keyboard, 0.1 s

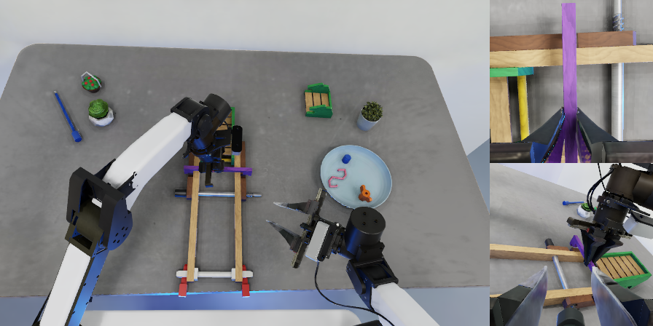R 118 681 254, -86 23 46, 34 -43 84, 35. L -10 782 409, 26 97 1, 0 1 -100, 10. Camera 842, 7 88 48, 100 -8 0

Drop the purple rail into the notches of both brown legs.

R> x1 L> x10
